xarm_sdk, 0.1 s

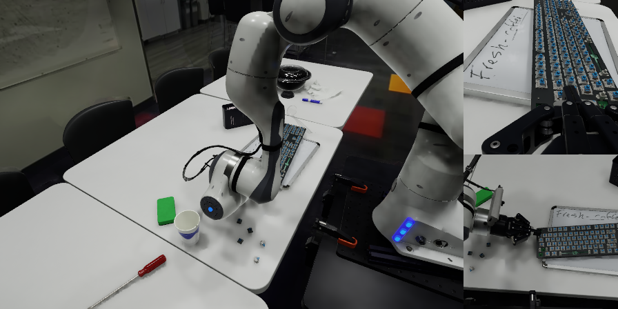R 438 -98 58, 3 -93 -37, -100 -6 8, 2. Camera 154 567 689, 41 -68 -60, -87 -50 -2
arm.set_servo_cartesian([438.1, -98.3, 57.6, 168.4, -67.9, -75.5])
arm.set_gripper_position(22)

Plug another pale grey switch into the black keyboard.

arm.set_servo_cartesian([440.1, -96.9, 55.5, 169.0, -67.8, -75.7])
arm.set_gripper_position(2)
